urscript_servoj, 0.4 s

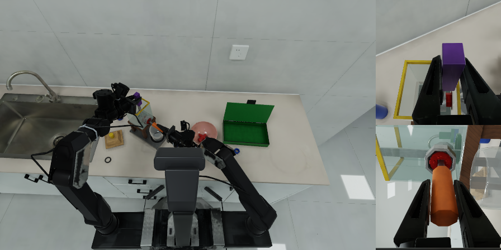R joints 46 144 -73 -81 10 82, 409 125 136, 57 82 7, 4 6 -100, 22. L joints -9 94 -72 -9 -21 10, 459 206 310, 80 -48 -35, -52 -85 -1, 18. Camera -95 -14 981, 52 -1 -85, 0 -100 1
servoj([0.7965, 2.5127, -1.2672, -1.4057, 0.1717, 1.4393]) # right
rq_move(202) # right
servoj([-0.1652, 1.6347, -1.2515, -0.1636, -0.3609, 0.1723]) # left
rq_move(212) # left

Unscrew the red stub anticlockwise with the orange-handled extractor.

servoj([0.7982, 2.5135, -1.2692, -1.4032, 0.1800, 1.4392]) # right
rq_move(255) # right
servoj([-0.1261, 1.6460, -1.2685, -0.1663, -0.4344, 0.1753]) # left
rq_move(255) # left
